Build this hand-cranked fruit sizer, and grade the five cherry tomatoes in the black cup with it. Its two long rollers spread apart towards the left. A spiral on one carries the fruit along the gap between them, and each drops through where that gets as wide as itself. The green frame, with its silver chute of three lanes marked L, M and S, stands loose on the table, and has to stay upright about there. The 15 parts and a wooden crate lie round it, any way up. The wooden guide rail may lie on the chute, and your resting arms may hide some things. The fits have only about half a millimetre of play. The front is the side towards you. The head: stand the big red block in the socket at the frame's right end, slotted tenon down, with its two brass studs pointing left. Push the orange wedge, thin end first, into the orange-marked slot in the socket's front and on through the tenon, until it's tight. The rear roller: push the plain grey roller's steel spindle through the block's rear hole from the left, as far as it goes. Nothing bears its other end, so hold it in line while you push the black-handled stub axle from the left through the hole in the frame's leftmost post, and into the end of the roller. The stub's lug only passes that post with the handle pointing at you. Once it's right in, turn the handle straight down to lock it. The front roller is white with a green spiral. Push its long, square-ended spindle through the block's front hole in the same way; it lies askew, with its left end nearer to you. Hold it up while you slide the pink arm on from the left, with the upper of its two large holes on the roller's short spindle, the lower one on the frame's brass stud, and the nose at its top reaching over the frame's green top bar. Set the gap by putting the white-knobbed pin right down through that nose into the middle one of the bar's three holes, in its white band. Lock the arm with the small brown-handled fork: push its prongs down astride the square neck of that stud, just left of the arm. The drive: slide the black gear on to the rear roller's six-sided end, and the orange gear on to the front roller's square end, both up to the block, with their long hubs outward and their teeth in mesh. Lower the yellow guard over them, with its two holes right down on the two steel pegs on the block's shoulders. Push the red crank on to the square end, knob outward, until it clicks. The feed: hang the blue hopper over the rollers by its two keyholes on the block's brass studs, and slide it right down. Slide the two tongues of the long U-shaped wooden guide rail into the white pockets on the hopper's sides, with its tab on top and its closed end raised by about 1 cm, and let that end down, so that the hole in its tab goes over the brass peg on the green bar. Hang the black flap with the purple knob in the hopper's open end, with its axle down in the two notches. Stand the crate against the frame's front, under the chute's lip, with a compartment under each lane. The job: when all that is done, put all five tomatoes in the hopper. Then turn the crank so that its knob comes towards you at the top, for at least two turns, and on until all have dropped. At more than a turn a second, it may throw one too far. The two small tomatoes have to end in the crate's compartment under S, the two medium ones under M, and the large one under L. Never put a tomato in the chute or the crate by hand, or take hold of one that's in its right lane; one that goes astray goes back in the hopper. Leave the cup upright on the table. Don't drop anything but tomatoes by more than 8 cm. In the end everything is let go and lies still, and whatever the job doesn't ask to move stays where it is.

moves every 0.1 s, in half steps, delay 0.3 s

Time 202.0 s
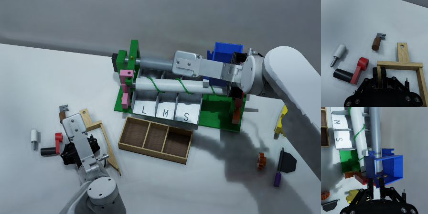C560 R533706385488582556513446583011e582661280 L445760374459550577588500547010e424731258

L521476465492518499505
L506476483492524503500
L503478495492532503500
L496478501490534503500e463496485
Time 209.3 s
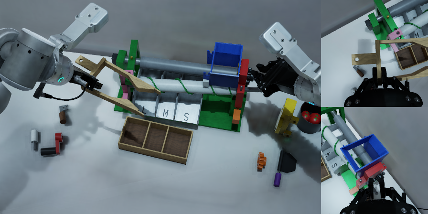C560 R549711390455562564568478570011e593681270 L461713387522587544586504449008e398663297

R521538503498512525500 L554496538503476504493
R517536504498512525500 L554500536502476502493
R514536502497512521500 L551502531500478502493
R508522501500506512500 L529502518500488500493
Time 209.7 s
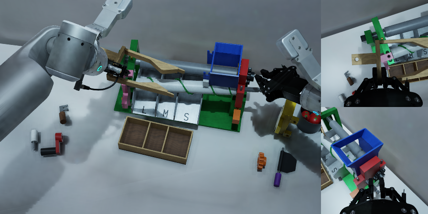C560 R552716390450555567576490565011e593687268 L473713394514587548593504465008e412660303

R504510499 L520510511502492500493
R500504498 L514516514502490500493
L522522509500492500493
L511514506
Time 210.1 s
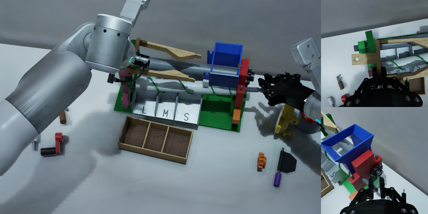C560 R554721391448549570580499560011e592691266 L482713399508586550597505477008e426660306

L503516504
L500516502
L502520500
L502518500
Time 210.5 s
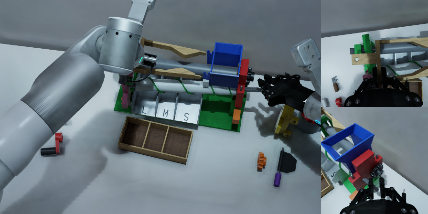C560 R554721391448549569580500560011e592691266 L485716401506586551598505480008e430661306

L500518500
L500516500
L502510500
L502506500
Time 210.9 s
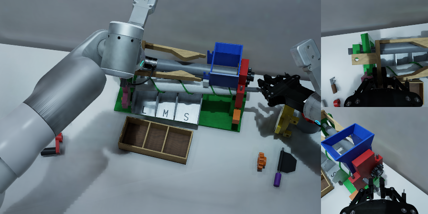C560 R554721391448549569580500560011e592691265 L485719401506586551598505480008e431662306

hold
hold
hold
hold
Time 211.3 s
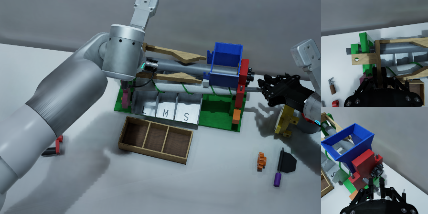C560 R554721391448549570580500560011e592691265 L486721401506586551598505480008e431663307

hold
hold
L502502500
L506502499498500498493
L510504499
L512504496497500496493
L508502497
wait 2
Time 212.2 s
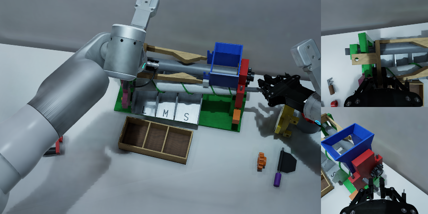C560 R554721391448549570580500560011e592691265 L487722400506587550598504480008e432663307

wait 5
L506502497
L510504497500500498493
L514504498499500496493
L516504498
L510504499
L504502497
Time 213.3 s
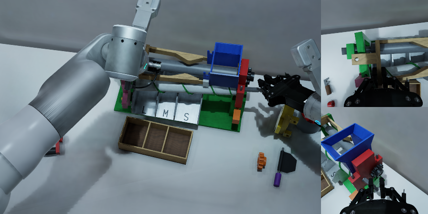C560 R554721391448549570580500560011e592691265 L488722400508587549598502481008e432664307

hold
hold
hold
hold
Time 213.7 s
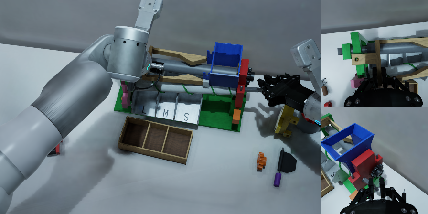C560 R554721391448549570580500560011e592691265 L489722400509587549598501480008e433664307

L502504500499500496493
L502506500499498494493
L500506500
L500504500499500496493
L498502502
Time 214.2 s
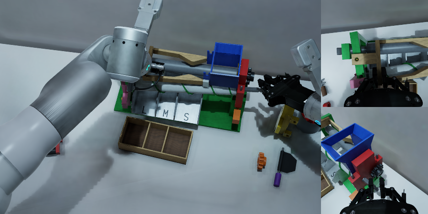C560 R554721391448549570580500560011e592691265 L490723400510587549598499481008e432664307

L496502503
L498502500
L498504498500500498493
L498504498
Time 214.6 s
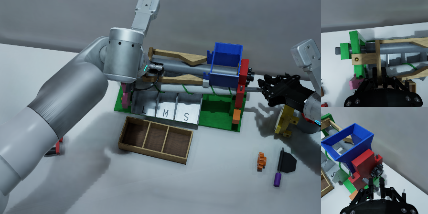C560 R554721391448549570580500560011e592691265 L490723400512587549598497481008e431665307

L500504498500500498493
L502504500500500498493
L502506500499500496493
L502506502
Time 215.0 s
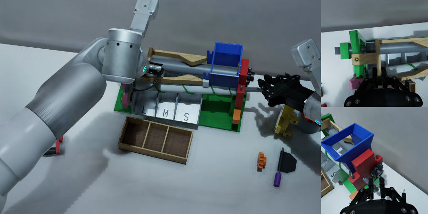C560 R554721391448549570580500560011e592691265 L490724400513586549598496481008e430665306

L501502504
L500502502
L498502500
hold
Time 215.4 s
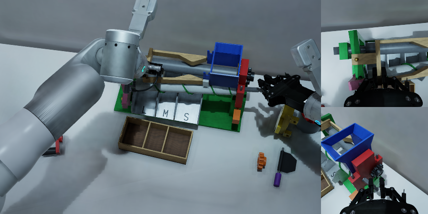C560 R554721391448549570580500560011e592691265 L490724400515586548598494481008e430666306

hold
hold
hold
hold
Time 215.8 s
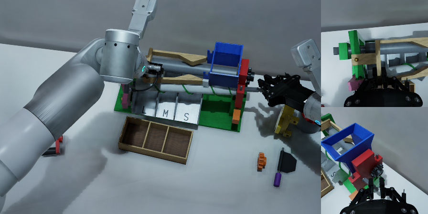C560 R554721391448549570580500560011e592691265 L490724400515586548598494481008e430666306

hold
L500500500500500500514
L500500500500500500509
L494474489500500500507
L491446477
L482430476498496500511
L477434479496494501511e479492497
L457466480494494501508e467510495
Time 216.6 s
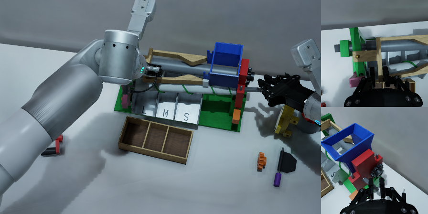C560 R554721391448549570580500560011e592691265 L488721397514587548598494482016e427665306

L446500478494494499500
L447516482494494501500
L449518481494494501500
L444522480494494501500
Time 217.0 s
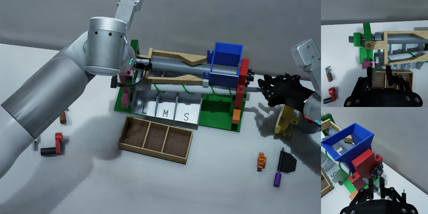C560 R554721391448549570580500560011e592691265 L480714393511589545599495487027e420664305

L434528479494494501500
L461518486
L461518486496496501500
L451522481496496501500
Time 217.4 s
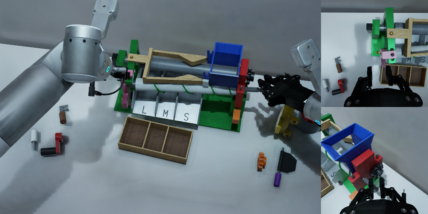C560 R554721391448549570580500560011e592691265 L470718390508590542599495491027e412666303

L432530480494494503500
L459520486496496503500
L461520486496496501500
L451524481494496501500
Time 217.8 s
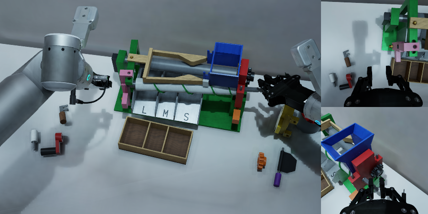C560 R554721391448549570580500560011e592691265 L458723386506592540600496495027e404668299

L432530478492492501500
L461518486
L459520486496496503500
L451524481496496503500
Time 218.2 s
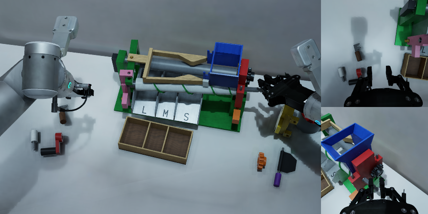C560 R554721391448549570580500560011e592691265 L450727384504593537600496498027e398670297

L432532478494494503500
L459520486
L461520486494498501500
L453526481494496501500
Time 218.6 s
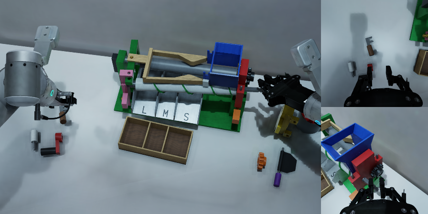C560 R554721391448549570580500560011e592691265 L440732380502594535600497502027e393671293

L434532477494492503500
L447542482494494503500
L460548488494494501500
L468546489494496501500
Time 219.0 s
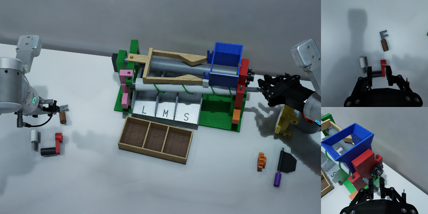C560 R554721391448549570580500560011e592691265 L430737377500595531600498506027e388672289

L479528493
L490524499496498501500
L496526503
L498526502
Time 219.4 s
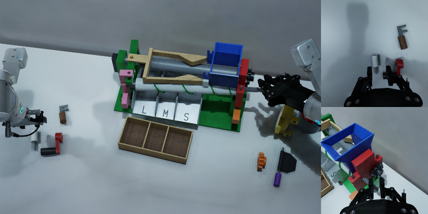C560 R554721391448549570580500560011e592691265 L422745375498596528600499509027e386674287

L500522502
L500518502
L500516502
L498514502
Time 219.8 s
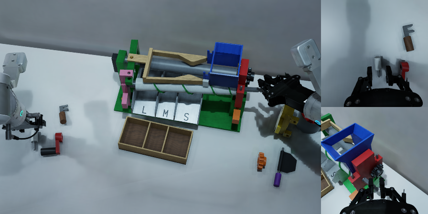C560 R554721391448549570580500560011e592691265 L421750375498596527600500510027e387675287

L498514502
L500512502498498500500
L502508500
Le502510500
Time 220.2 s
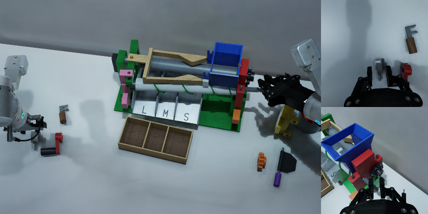C560 R554721391448549570580500560011e592691265 L420753376498596527600500510027e387676288

hold
hold
hold
hold
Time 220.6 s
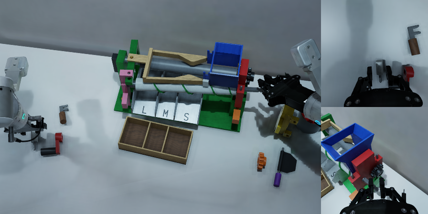C560 R554721391448549570580500560011e592691265 L420754376497596526599500511027e388678288

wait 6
L501510504
L499520506500498500500
L501526504
L500524502498498500500
L498520502
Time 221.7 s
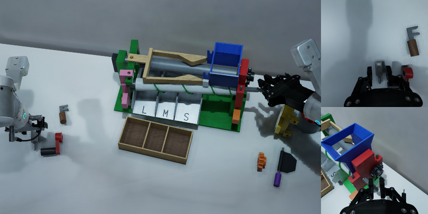C560 R554721391448549570580500560011e592691265 L421755376497596527599500511027e389678288

L498520502
L498520500
L498520498
L498516498
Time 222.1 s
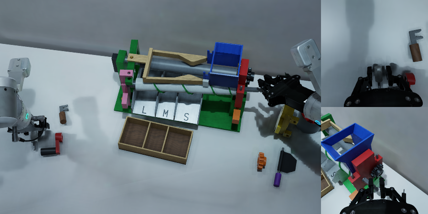C560 R554721391448549570580500560011e592691265 L421758378497596526599500512027e391680289

L498510498498498500473
L498506498498498500473
L498504498500500500483
L500504498500500500487
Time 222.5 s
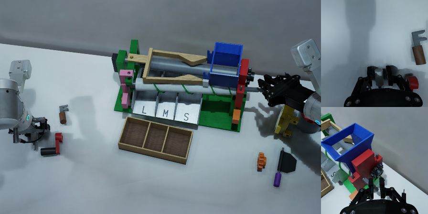C560 R554721391448549570580500560011e592691265 L421761378497597526599500512017e391681290

L500504498500500500487
L500504498500500500487
L500504498
L500504498
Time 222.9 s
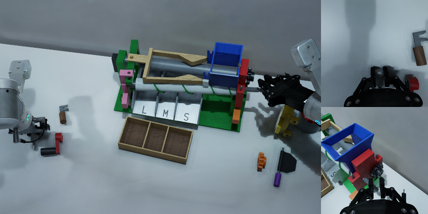C560 R554721391448549570580500560011e592692265 L420761378497597526599500512014e391681290

L500504498
L500504498
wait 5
R477494481503494504500 L502484498
R452488465505488507500 L504466499502500502490
R447490459505486507500 L505454505506502501490
R447490459505486507500 L512448510514502498490
R445488456507486507500 L518444511518500497490
R447488457507486507500 L518446511518502499490
R447490459505486507500 L522446515522502499490
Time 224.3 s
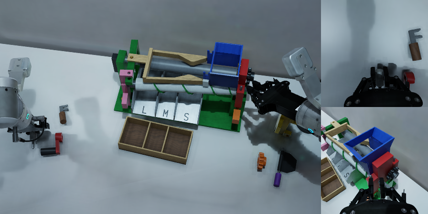C560 R546719385440545567575501566011e594694262 L421756377497596528599500512015e390679289

R443488458505486509500 L524446515528502500490e478506477
R445488460505486509500 L526450512526502498490e481510479
R444496466507486509500 L531454507526502498490
R437500469507484509500 L530444512530502500490
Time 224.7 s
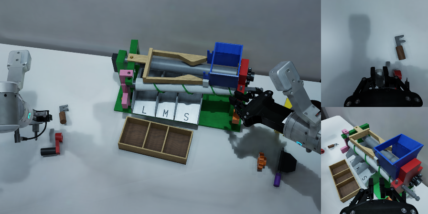C560 R533716375431537562567502574011e596698257 L425745380497590544599498511015e385678285

R446502476505486507500 L527456508522504499490
R445514494505486507500 L526458508522504499490
R439526509505484509500 L528450510528502500490
R443528511503486508500 L526454508524502498490
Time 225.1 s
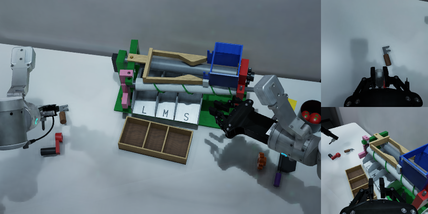C560 R524715370424531557560502580011e595700256 L431738382498582558599496509015e382679282

R448526518505488507500 L525458506522502499490
R445530522507486507500 L526452510526502498490
R443532523505486507500 L527454508524504498490
R445530524505488507500 L526454508524502500490
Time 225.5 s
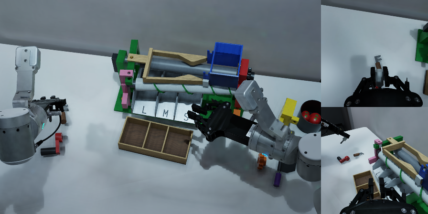C560 R513720371417524550552502585011e588703261 L435729384499571571600495507015e380679280

R441532525505488507500 L526452508526502500490
R443532523505486507500 L527458506522502499490
R468516515503492504500 L531452507526504498490
R491504507 L538442511534504499490
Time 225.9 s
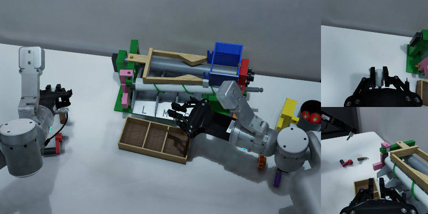C560 R502726375411517543543500590011e576703269 L440720386500557582600493505015e380679279

L546448511536504501490
L550458511535504501490
L559474514534504499490
L563486517534502499490e544548524
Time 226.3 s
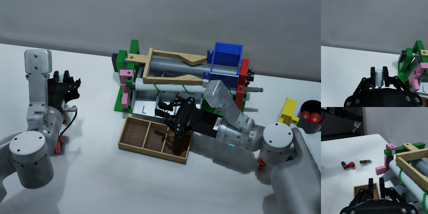C560 R496729377409514539539500592011e567702275 L447710388502537593600493501015e381681280

L567500518534502499490e554554526
L570504520534502497490
L566506521532502499490
L560504519528502500490
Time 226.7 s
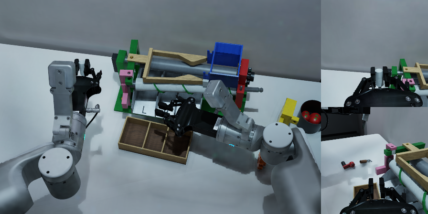C560 R496729377409514539539500592011e567702275 L461703391504508600600493496015e390688285

L539504514520502501490
L530504512516500502490
L528504512516500500490
L528504510514500500490
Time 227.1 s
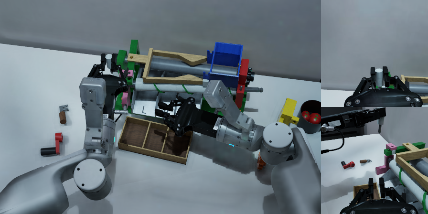C560 R496729377409514539539500592011e567701275 L473704395507487599600493493015e401696289

L520504509510500501490
L513506506506500499490
L507510503
L505512503504500501490
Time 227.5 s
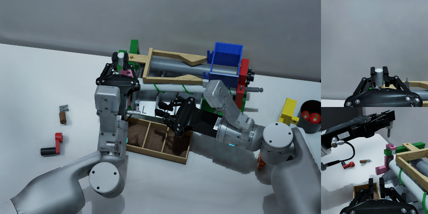C560 R496729377409514539539500592011e567701275 L478705396507478597599494492015e407699291

L505510503
L505512503504500499490
L505506503e512514496
hold
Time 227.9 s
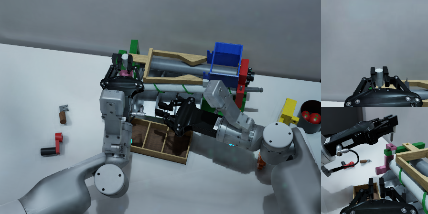C560 R496729377409514539539500592011e567701275 L479707397507476597599495491015e410701291

L496498503
L496494503
L496494503
L496494503
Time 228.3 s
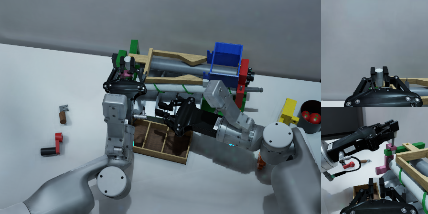C560 R496729377409514539539500592011e567701275 L480709397508474596599494491015e411703291

L498496502
hold
hold
hold
hold
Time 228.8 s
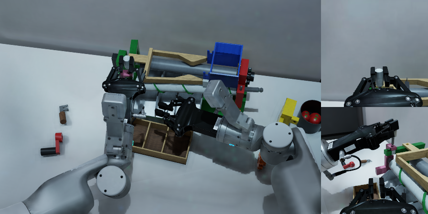C560 R496729377409514539539500592011e567701275 L480709397507474596599494491015e411703291

hold
L500502500498500500490
L498504500496500501490
L500508500
L500510500
L500514500
L500518498
L502514498
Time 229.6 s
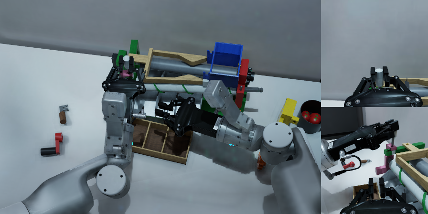C560 R496729377409514539539500592011e567701275 L480709397507475597599495491015e411703291

L502510498
L502506498
L502506498
L502506498
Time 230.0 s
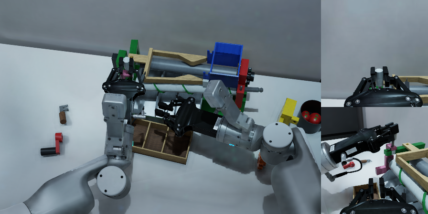C560 R496729377409514539539500592011e567701275 L479711397507475597599494491015e412703291

hold
hold
hold
hold
L500504500
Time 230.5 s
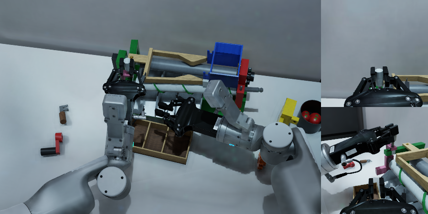C560 R496729377409514539539500592011e567701275 L480711397507476597599494491015e412703290

L500508500
L500510500
L500510500
L500506500
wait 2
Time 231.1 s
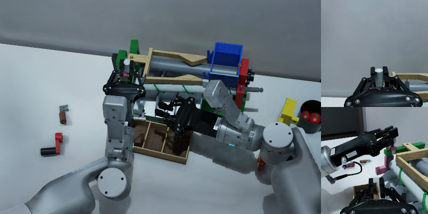C560 R496729377409514539539500592011e567701275 L480713397507476597599494491015e412704290

hold
L500504500
L500508500
L500510500
L500510500
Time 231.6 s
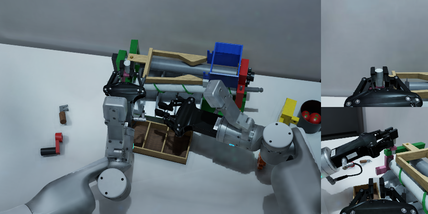C560 R496729377409514539539500592011e567701275 L480713397507476597599494491015e413704290

L500506500
hold
hold
hold
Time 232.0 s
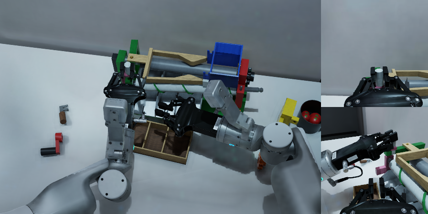C560 R496729377409514539539500592011e567701275 L480715397507476597599494491015e413705290

L500500500500500498514
L500500500500500498509
L494510477498498500507
L487518451494498501500
L474536447484496500500
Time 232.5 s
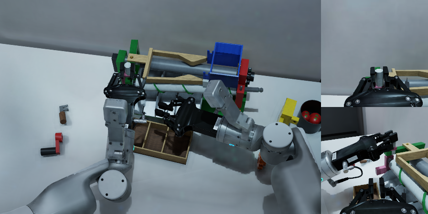C560 R496729377409514539539500592011e567701275 L480715397507476597599494491023e412705289

L459542458476492500500
L449546471471490498500
L446542480469488498500e461504471
L462526487480492499500e474508478
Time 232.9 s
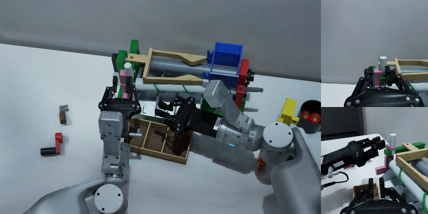C560 R496729377409514539539500592011e567701275 L474722388503486599600494496023e407705286

L460530488479492497500
L450540487471490498500
L460528490478490499500
L462526489480492499500
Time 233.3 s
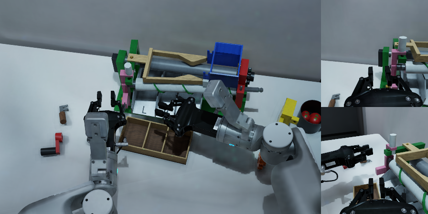C560 R496729377409514539539500592011e567701275 L466729385497502600600493503023e401706283

L453538485471490498500
L458528490480490499500e483504482
L462524491480492499500e487508482
L453542485471490498500
